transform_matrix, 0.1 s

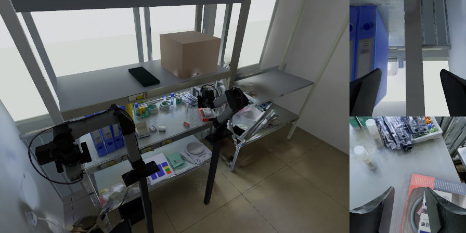R 307 -378 101, 89 -26 -38, -27 -96 2, 47. L 112 597 233, 48 2 -87, 1 100 2, 87. Camera -678 503 901, 69 -43 -58, -53 -85 0
right matrix: 0.369 -0.273 0.888 0.307 -0.082 -0.962 -0.262 -0.378 0.926 0.024 -0.377 0.101; gripper: 0.047
left matrix: -0.875 0.008 0.485 0.112 0.018 1.000 0.016 0.597 -0.484 0.022 -0.875 0.233; gripper: 0.087

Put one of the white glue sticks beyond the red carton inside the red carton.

right matrix: 0.369 -0.118 0.922 0.345 -0.030 -0.993 -0.115 -0.343 0.929 0.015 -0.370 0.102; gripper: 0.046
left matrix: -0.874 0.008 0.485 0.112 0.018 1.000 0.016 0.597 -0.485 0.023 -0.874 0.233
